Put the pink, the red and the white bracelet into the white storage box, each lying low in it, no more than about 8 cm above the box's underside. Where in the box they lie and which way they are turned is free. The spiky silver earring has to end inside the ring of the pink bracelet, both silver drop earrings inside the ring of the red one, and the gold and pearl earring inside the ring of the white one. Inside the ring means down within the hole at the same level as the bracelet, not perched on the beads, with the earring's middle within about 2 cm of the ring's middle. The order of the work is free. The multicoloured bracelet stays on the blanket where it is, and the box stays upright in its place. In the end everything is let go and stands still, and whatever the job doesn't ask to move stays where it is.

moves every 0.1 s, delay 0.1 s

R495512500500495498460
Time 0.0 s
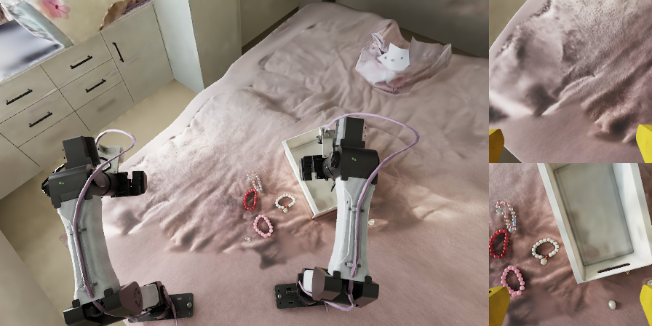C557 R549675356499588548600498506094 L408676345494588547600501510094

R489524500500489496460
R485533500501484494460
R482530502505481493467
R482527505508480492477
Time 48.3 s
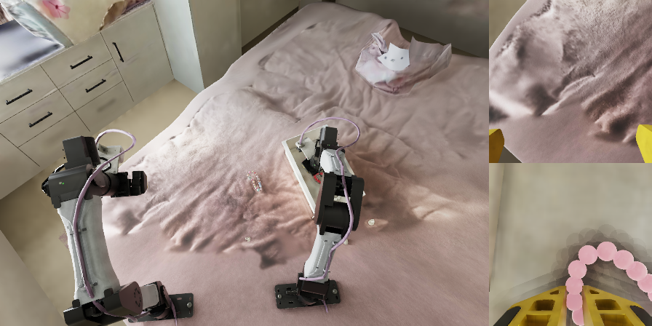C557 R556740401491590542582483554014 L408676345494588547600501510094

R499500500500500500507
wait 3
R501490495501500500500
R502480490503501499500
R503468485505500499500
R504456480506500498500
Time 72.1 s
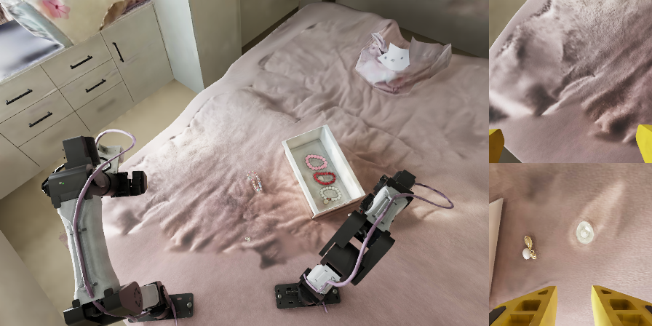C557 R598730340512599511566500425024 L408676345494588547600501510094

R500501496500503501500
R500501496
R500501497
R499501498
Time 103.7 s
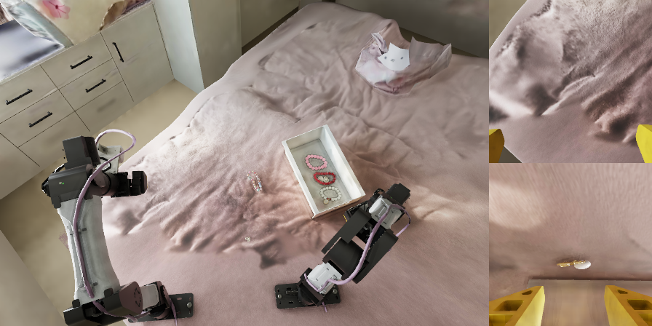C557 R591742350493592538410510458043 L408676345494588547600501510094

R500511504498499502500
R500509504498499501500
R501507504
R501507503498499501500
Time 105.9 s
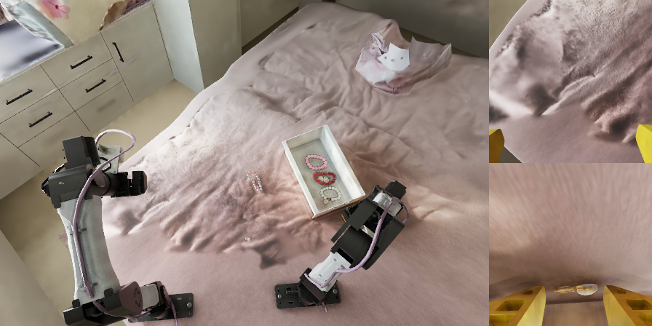C557 R590748353488593534411505456040 L408676345494588547600501510094

R498503499499499501494
R498503498499499501494
R497503497499499501494
R496503497498499501494
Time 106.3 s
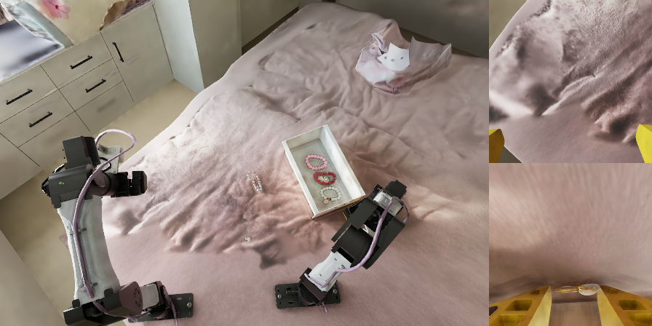C557 R591748354489593535411506456032 L408676345494588547600501510094

R496503496498500502494
R496503496498500502494
R496502495498500502494
R497502495498500501495
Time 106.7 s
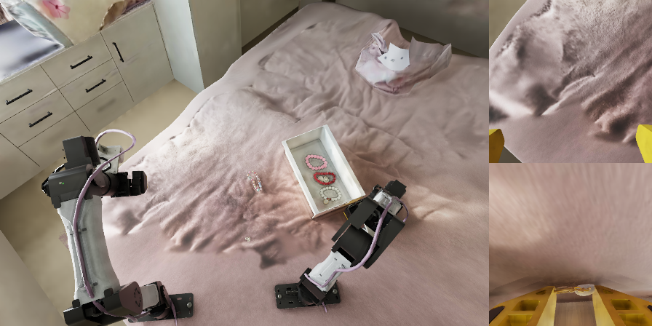C557 R591748354488593535411506455026 L408676345494588547600501510094

R497502495498500501495
R498502495498500501507
R498502496
R498502496
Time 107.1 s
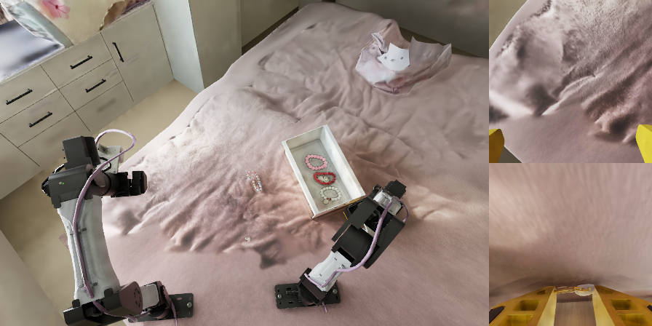C557 R591748354488593535411505455026 L408676345494588547600501510094

R498502496
R498502496
R498502496
R498502496
R498502496
R499502496
R499502497
R499502497
R499502497
R499502497
R499502497
R500491495501501498500
R501480494504502495500
R502466492507502491500
R507453497512503486500
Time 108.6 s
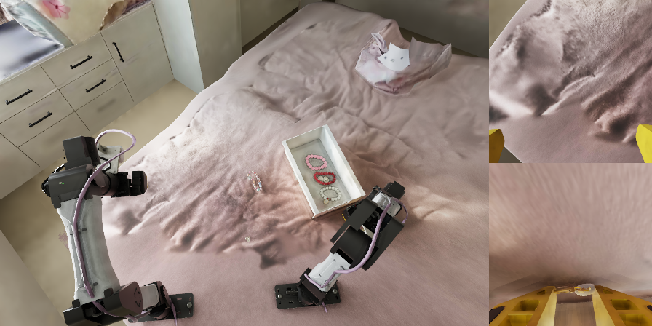C557 R587747350486594532411502455026 L408676345494588547600501510094

R516440506518503482500
R520434512522502479500
R518443515519496479500
R515454515514489478500
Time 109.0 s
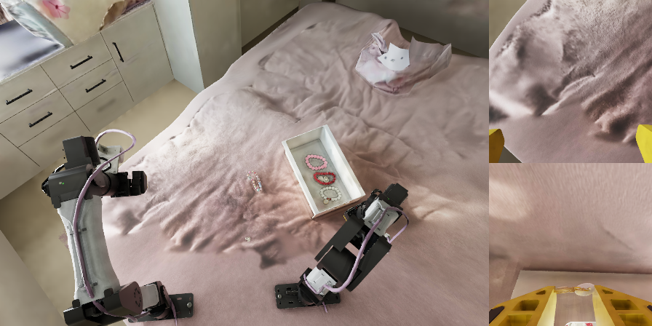C557 R587736347497592539411515457026 L408676345494588547600501510094

R514464515510483478500
R514468515508480477500
R514466518508477476500
R513462520508475474500
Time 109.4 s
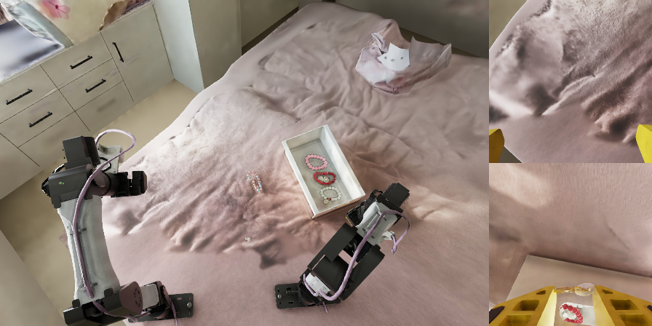C557 R587732345502592538421525444026 L408676345494588547600501510094

R514460521508474474500
R515458523509474473500
R516457524509474474500
R515457524509474474500
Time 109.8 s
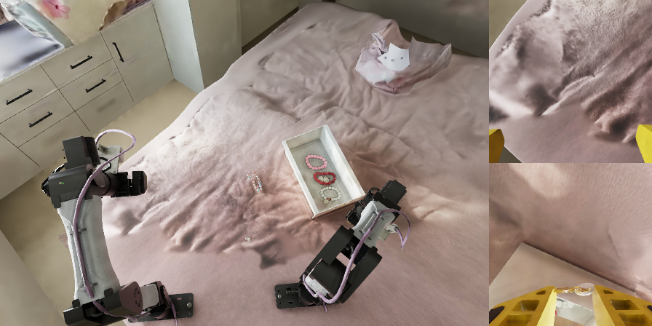C557 R586731345504593535438530428026 L408676345494588547600501510094

R515457525509474474500
R514457525509474474500
R513457526508474475500
R513457526508473475500
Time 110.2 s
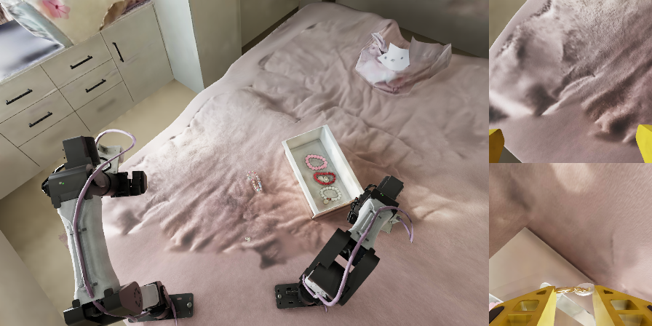C557 R586728345508594532464533413026 L408676345494588547600501510094

R512458527508473476500
R511460527508473476500
R510461528508473477500
R510461528508474478500
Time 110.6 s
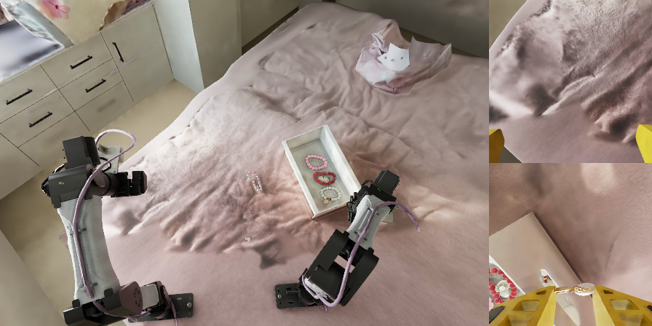C557 R585726346510595530488531406026 L408676345494588547600501510094

R510461529508474479500
R509463530508473479500
R508466530507473480500
R507468530507473481500
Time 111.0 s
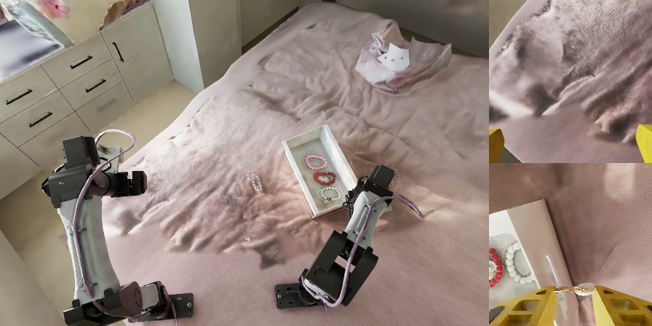C557 R583724347513595527515525404026 L408676345494588547600501510094

R507470530506473482500
R507472531505473483500
R507473531505473483500
R507474531505474484500
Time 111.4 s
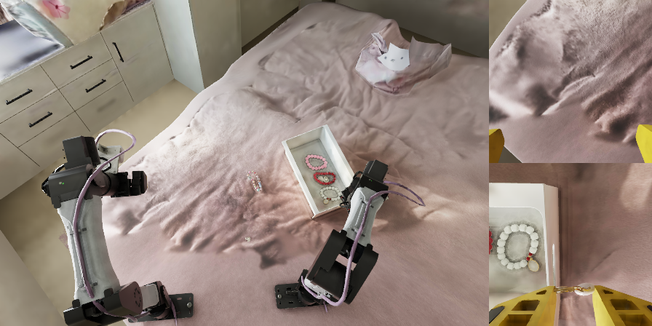C557 R581724349514596523544514411026 L408676345494588547600501510094

R507474531506474485500
R507475532506474485500
R506476532505473485500
R505476533505472485500
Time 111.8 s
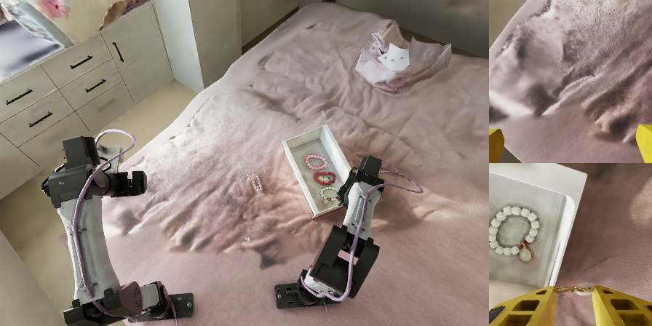C557 R580724350516597519563505422026 L408676345494588547600501510094

R505477533505473486500
R505477533505474487500
R505477533505474488500
R505478533505474488500
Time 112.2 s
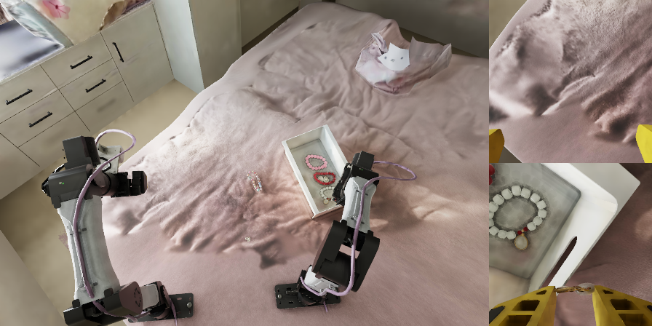C557 R578725351518597513581493441026 L408676345494588547600501510094

R504479533505473489500
R503480532504473489500
R503481533505473490500
R502482533506473491500
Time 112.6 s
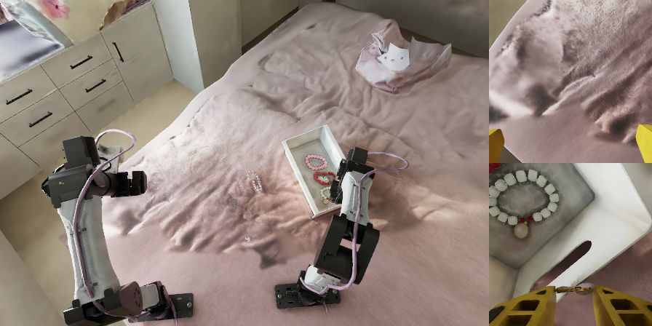C557 R577725353521597508593483468026 L408676345494588547600501510094

R501484534507473493500
R500486535507472494500
R500487535507472495500
R499487535507471495500
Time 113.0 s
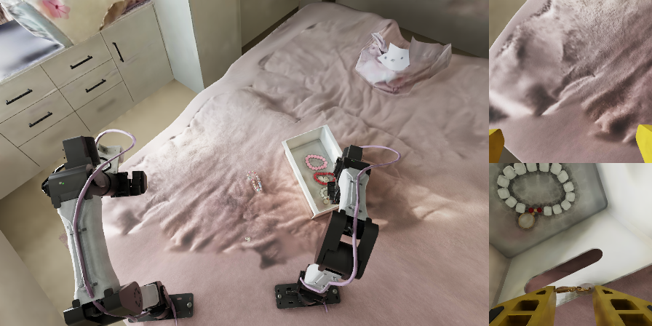C557 R576726354522597506597478490026 L408676345494588547600501510094

R499489536507471496500
R498491538507470497500
R496499540507475499500
R495505543507481501500
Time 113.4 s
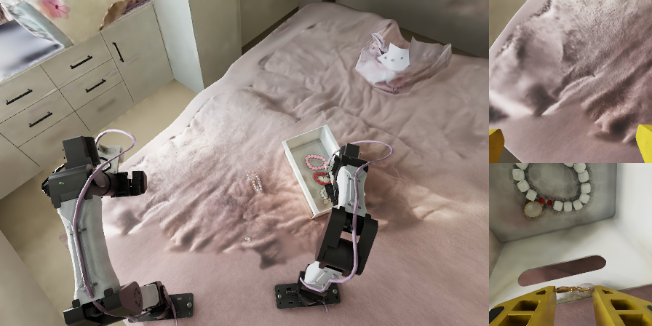C557 R576727355524597503595476520026 L408676345494588547600501510094

R494507542508487502500
R497496540512492502500
R499490540515495501500
R501488540515497501500
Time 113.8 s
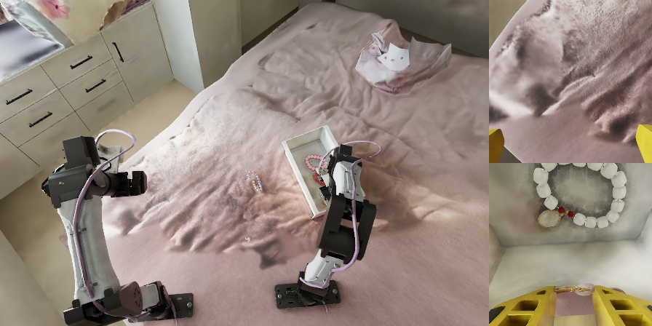C557 R574734357521598496593481531026 L408676345494588547600501510094

R500491539514497501500
R500493538514497501500
R499492537514498501500
R500492537514498501500
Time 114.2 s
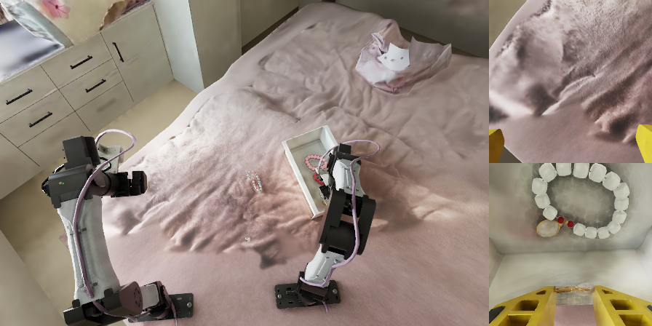C557 R574736358520598494593483532026 L408676345494588547600501510094

R500492538515498501500
R500489537515498501500
R500486536516499501500
R500485536517499501500
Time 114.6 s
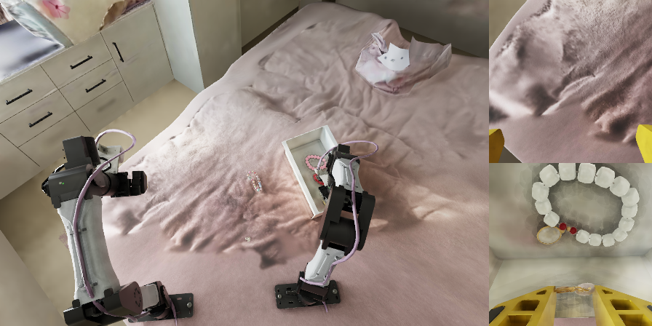C557 R574738359520598492593484533026 L408676345494588547600501510094

R500485535517499501500
R500485534516499501500
R500485534516499500500
R500486531515499500500
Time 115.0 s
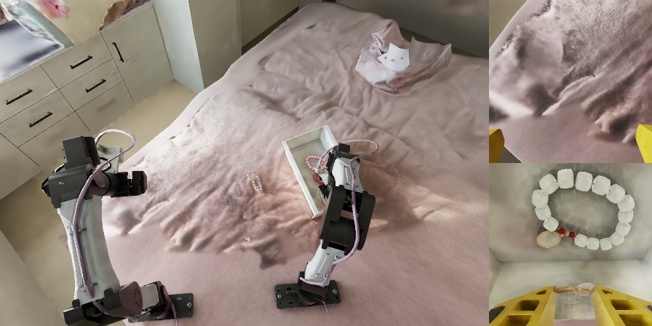C557 R574738361519598495593484532026 L408676345494588547600501510094

R500490523512499500500
R501492515508499500500
R502493508505500499500
R502493505504500499500
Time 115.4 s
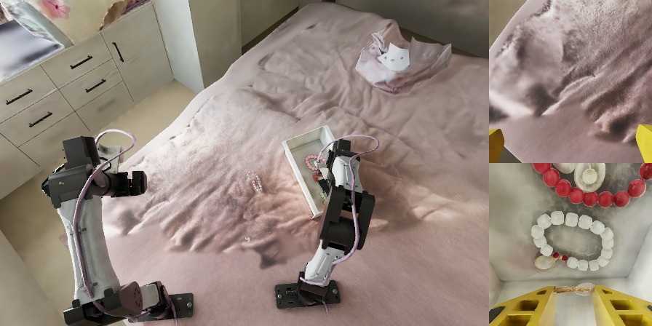C557 R574736366517598503593482532026 L408676345494588547600501510094

R502495502
R501497500
hold
R501501498
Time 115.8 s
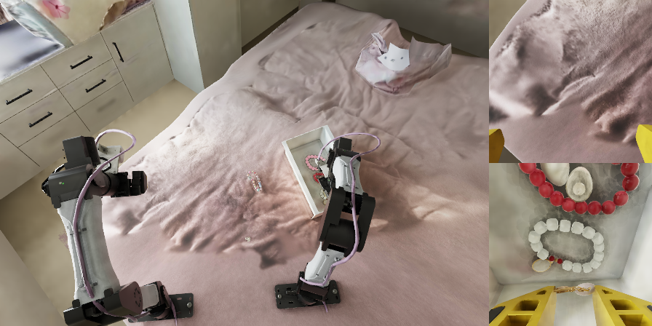C557 R574735368518598507593481531026 L408676345494588547600501510094

R500501498
R500501498
R500501498
R501501498
R501501498
R500501498
R500501498
R500508501497500500500
R500513504495499500500
R499516506495499501500
R499519505494499502500
R499519503494499502500
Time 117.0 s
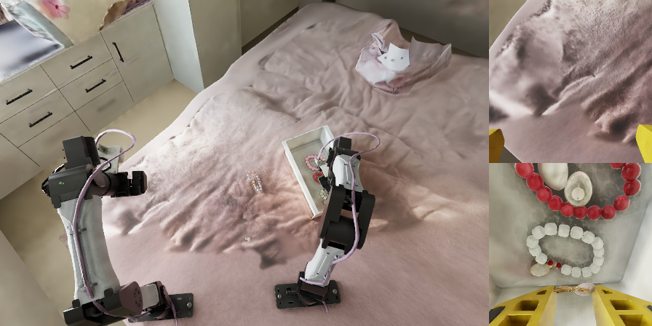C557 R574736369518598505593482532026 L408676345494588547600501510094

R499517502495500501500
R500515502496500501500
R500515502496500501500
R500516502495500501500
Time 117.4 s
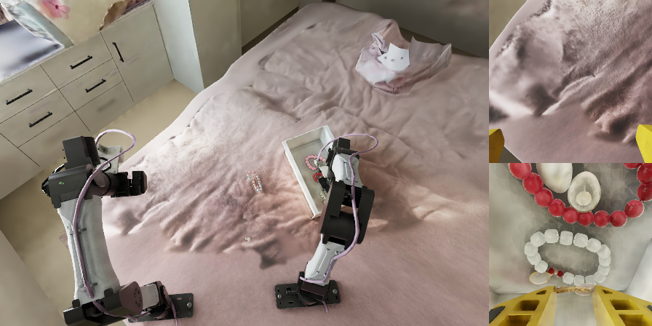C557 R574739369517599502593484532026 L408676345494588547600501510094

R500517502495500501500
R500514501496500501500
R500511501497500501500
R500508501
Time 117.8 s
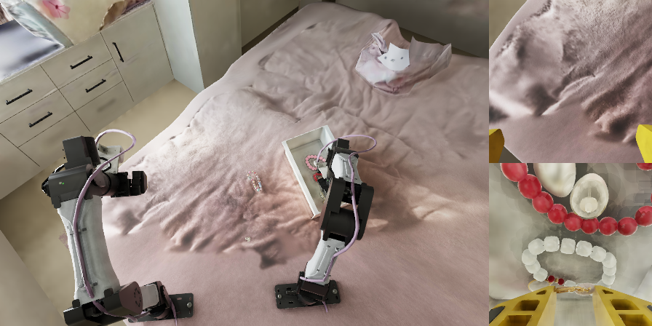C557 R574742369516599499593485533026 L408676345494588547600501510094

R500508501
R500508501
R500508501
R500507501
R500504501
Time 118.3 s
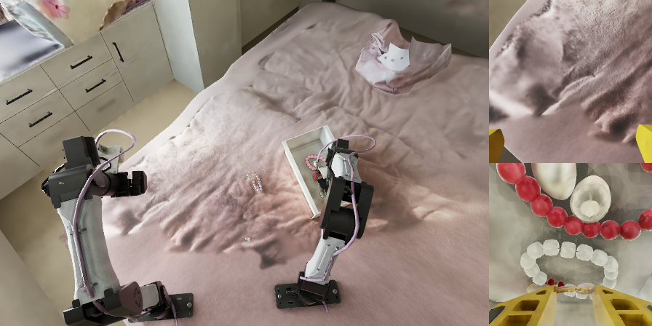C557 R574743369516599498593486533026 L408676345494588547600501510094

hold
hold
hold
hold
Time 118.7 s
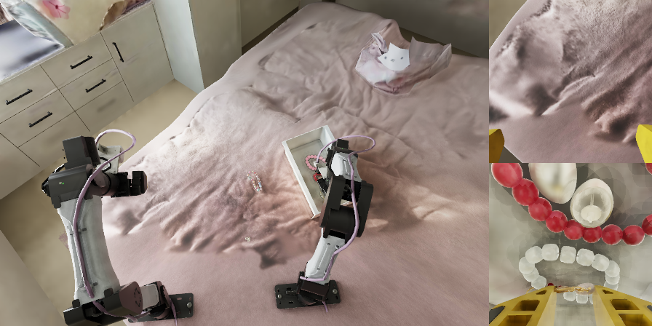C557 R574744369515599498593486533026 L408676345494588547600501510094

hold
R500501500500500500514
R500501500500500500507
hold
hold
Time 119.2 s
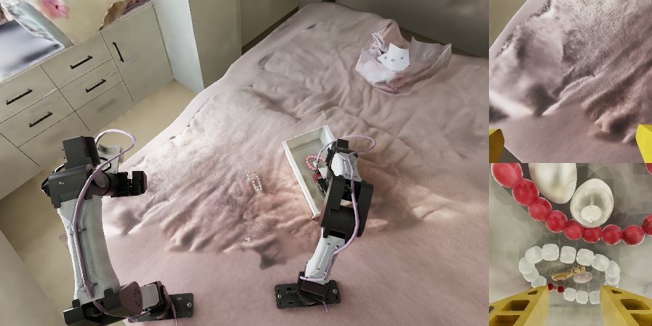C557 R574744369515599498593486533035 L408676345494588547600501510094

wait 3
R498489500503500499500
R496478500506499498500
R494465500511502497500
R492453500516505497500
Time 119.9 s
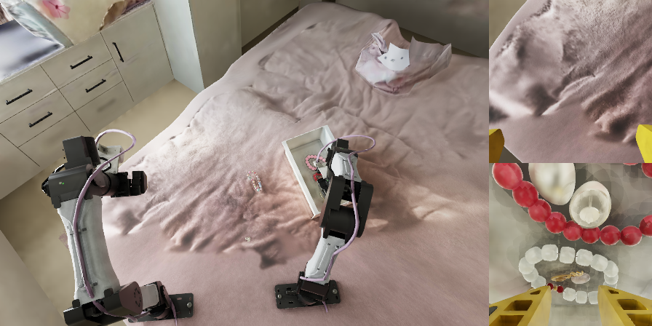C557 R574742370516599500593485533033 L408676345494588547600501510094

R489450497518508498500
R487453495518509499500
R480461490516509501500
R474465488516508502500
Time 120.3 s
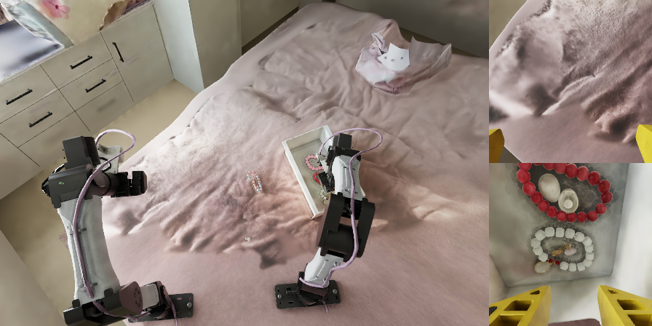C557 R572727370520597516594477525033 L408676345494588547600501510094

R468472484515506504500
R465478482514505505500
R464487480511504506500
R463494480509503507500
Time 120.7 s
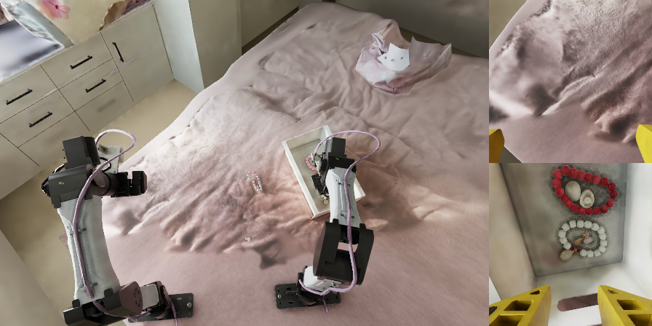C557 R561719363518594528595476518033 L408676345494588547600501510094

R462500480507502508500
R462504479507501508500
R463505479506501508500
R463506479506501508500
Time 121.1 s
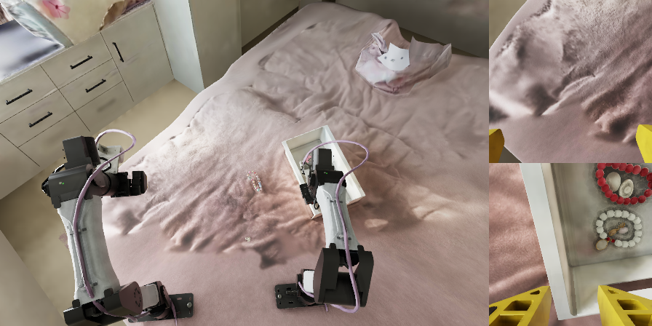C557 R549720356511594531596482520033 L408676345494588547600501510094

R464506480506500508500
R464507480505500509500
R465506480505499509500
R465506481505498509500
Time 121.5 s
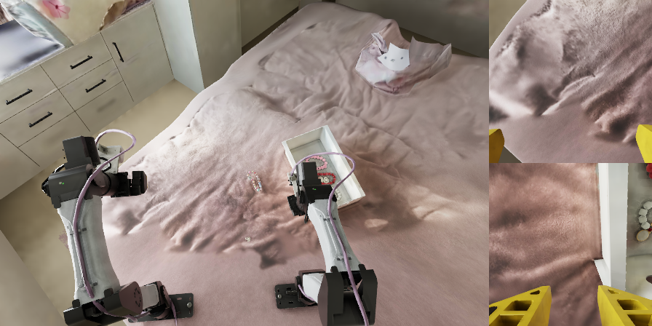C557 R540723349505594533596487523033 L408676345494588547600501510094

R464507480504497510500
R464508480503496510500
R464508480502496510500
R464508480501495509500
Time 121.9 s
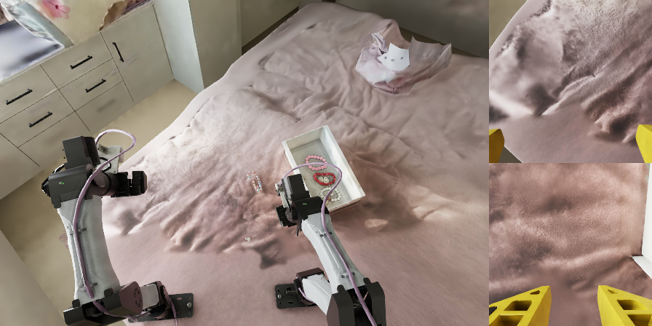C557 R528725342496594534595494530033 L408676345494588547600501510094

R463508479500495509500
R463509479499494509500
R464509479497494508500
R466509480496494507500
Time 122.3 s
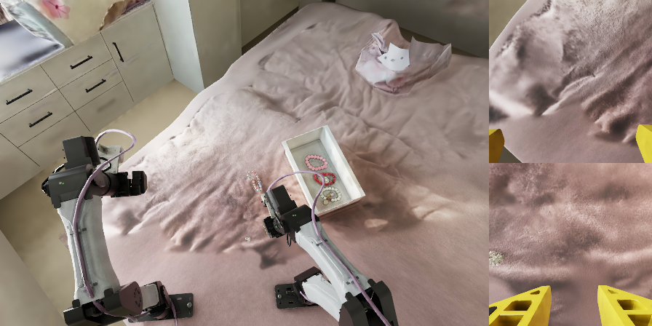C557 R515729333485594529591501542033 L408676345494588547600501510094

R476506487498497505500
R479507488497498503500
R482507488497499502500
R481507488496498501500
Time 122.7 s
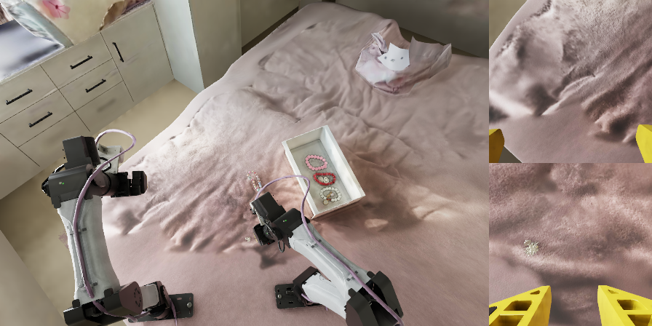C557 R508730329482595525588504548033 L408676345494588547600501510094

R485505491498499502500
R487503494499499502500
R488500496500498502500
R489501496500498501500
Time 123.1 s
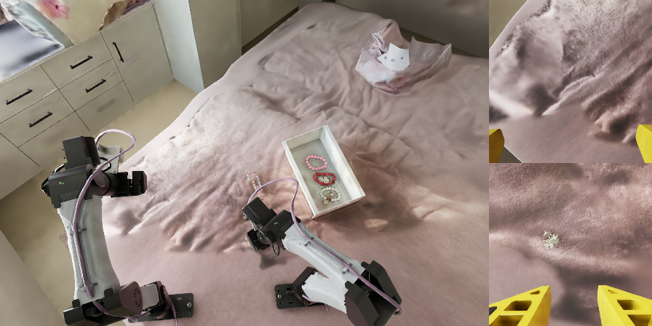C557 R504733325482596520586505551033 L408676345494588547600501510094

R489500497500498501500
R489498498500498502500
R489497499501498502500
R489495501501499503500
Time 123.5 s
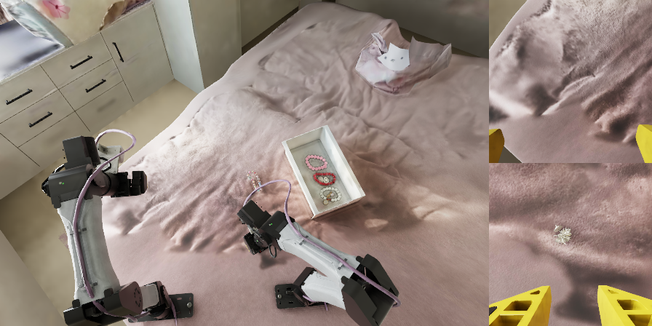C557 R502734323484597516584505554033 L408676345494588547600501510094

R491495502502499503500
R493495503502501503500
R494495503502501503500
R495495503502501503500
